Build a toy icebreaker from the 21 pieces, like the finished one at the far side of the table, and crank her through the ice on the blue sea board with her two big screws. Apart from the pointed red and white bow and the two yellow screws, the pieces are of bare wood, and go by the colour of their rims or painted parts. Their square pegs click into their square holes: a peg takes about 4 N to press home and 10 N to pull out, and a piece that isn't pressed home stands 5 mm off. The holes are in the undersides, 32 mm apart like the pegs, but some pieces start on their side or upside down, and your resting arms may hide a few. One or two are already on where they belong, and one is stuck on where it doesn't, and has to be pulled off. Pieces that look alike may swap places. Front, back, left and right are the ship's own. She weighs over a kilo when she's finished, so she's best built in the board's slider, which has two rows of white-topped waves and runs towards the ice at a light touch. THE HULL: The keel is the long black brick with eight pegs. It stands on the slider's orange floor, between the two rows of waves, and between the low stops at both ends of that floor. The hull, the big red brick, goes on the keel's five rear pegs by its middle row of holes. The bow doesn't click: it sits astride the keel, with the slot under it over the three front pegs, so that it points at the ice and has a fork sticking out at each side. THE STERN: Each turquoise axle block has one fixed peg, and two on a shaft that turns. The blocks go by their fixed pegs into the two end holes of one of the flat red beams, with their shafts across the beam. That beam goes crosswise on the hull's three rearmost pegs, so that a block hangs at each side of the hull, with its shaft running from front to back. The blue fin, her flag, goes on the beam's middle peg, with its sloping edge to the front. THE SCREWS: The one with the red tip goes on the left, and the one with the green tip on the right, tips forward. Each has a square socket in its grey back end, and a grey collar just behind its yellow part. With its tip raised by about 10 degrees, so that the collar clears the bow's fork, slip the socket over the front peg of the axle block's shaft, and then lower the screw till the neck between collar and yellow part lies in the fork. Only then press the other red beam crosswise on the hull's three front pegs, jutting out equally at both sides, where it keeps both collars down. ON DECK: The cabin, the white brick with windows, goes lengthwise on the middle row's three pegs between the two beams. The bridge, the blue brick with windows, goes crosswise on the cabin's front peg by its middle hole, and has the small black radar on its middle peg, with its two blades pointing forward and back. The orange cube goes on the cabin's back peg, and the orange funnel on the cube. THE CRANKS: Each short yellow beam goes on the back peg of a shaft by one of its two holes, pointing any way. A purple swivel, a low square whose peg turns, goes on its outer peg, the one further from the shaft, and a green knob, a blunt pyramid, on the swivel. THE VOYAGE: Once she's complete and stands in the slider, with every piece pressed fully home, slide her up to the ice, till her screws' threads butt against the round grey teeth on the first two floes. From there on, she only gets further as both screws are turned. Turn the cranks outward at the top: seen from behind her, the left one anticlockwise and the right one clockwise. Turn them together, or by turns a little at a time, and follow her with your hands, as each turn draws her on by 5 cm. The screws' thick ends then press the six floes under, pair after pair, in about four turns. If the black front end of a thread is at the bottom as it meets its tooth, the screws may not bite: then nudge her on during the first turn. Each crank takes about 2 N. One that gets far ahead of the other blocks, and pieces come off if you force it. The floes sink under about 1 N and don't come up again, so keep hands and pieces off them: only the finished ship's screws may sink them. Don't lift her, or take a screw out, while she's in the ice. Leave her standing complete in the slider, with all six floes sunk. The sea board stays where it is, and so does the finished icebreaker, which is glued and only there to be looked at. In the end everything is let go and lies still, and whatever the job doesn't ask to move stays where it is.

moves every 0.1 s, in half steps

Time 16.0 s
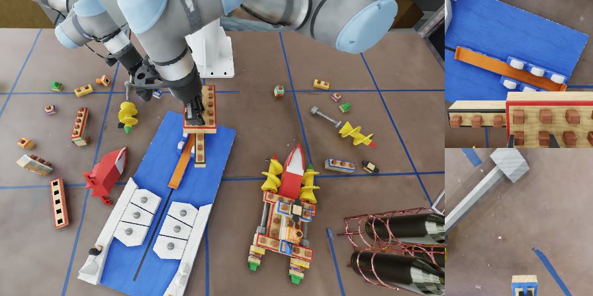C565 R442661387546586476546500589006 L491622330522597500496501600046

R502504502 L446544403500580490490
R502504502 L465556436500554492490
L480560463500534496490
L485546483500518498490
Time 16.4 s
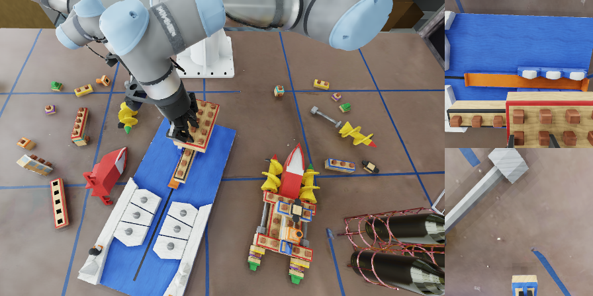C565 R442662387546586476546500589006 L485628318525597493527500596046

L490530492500508500490
L494516498
L496508498
L498504500
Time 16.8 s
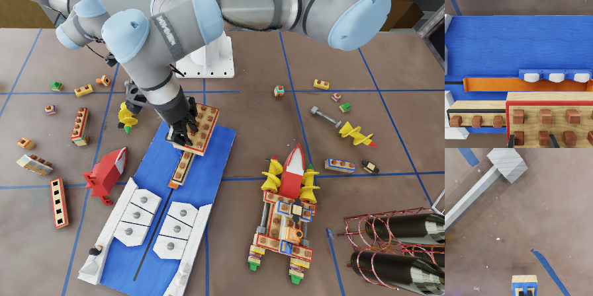C565 R442662387546586476546500589006 L484631317525597492529500596046

hold
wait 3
L486504505
L473508511502502498490
L465512514
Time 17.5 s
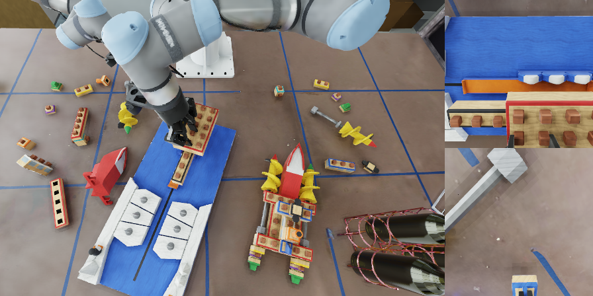C565 R442662387546586476546500589006 L484632318525596492530500595046

L457512516
L465514510504500498490
L476518507
L484520503
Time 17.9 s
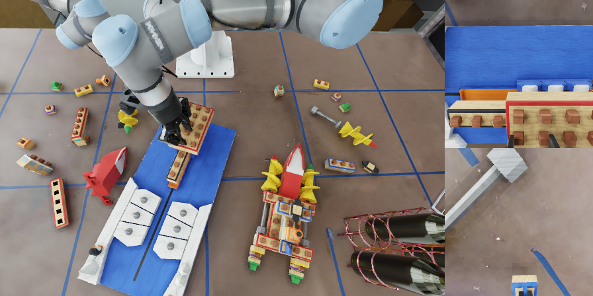C565 R442662387546586476546500589006 L479634319526596494530498595046

L490522502504500500490
L494526500
L494528498504500500490
L496530498
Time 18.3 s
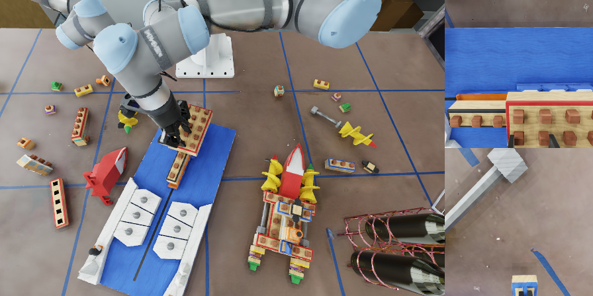C565 R442662387546586476546500589006 L478638319526596495530497595046

L496530498506500498490
L496526498
L496522498
L496516496
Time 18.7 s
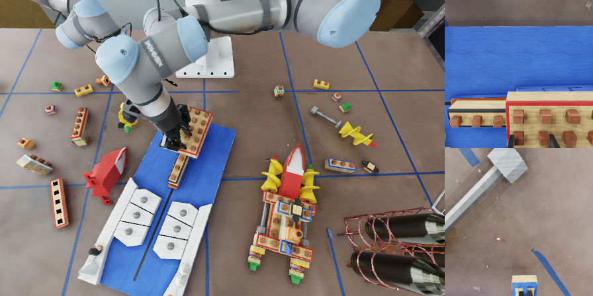C565 R442662387546586476546500589006 L478642319527596497530495595046

L494510494
L494506492498500502490
L494504490496500502490
L496510494492500504490
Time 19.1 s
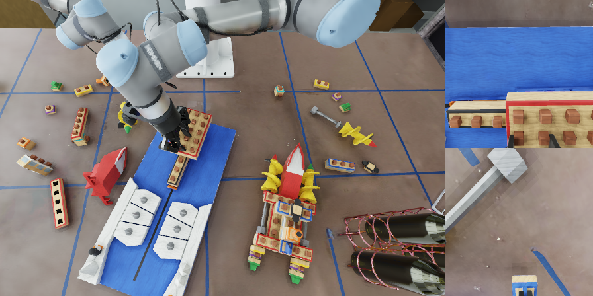C565 R442662387546586476546500589006 L478643318527596496530495595046

L498514498488500503490
L500514502490500504490
L500510502492500504490
L500506502
